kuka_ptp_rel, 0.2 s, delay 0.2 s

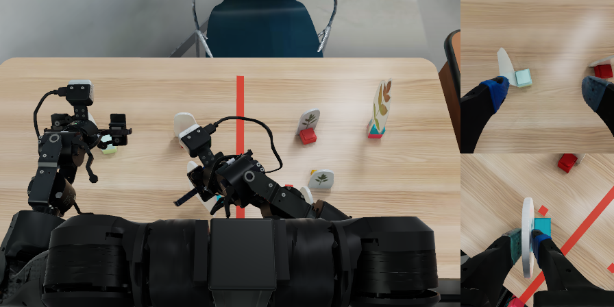R joints 20 9 -57 108 15 -23 -75, 244 68 182, 42 38 -82, 62 -78 -4, 6. L joints -7 -44 7 88 -45 2 43, 372 276 175, 71 -5 -70, -3 -100 4, 74. Camera -105 11 940, 46 0 -89, -1 -100 0

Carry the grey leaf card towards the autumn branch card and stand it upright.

R: PTP_REL {A1 0.58, A2 6.66, A3 9.86, A4 2.82, A5 6.52, A6 0.15, A7 -2.43}
R: GRIP(0.0)
L: PTP_REL {A1 -10.03, A2 4.57, A3 8.50, A4 -10.90, A5 5.70, A6 -13.65, A7 -4.57}
L: GRIP(75.2)
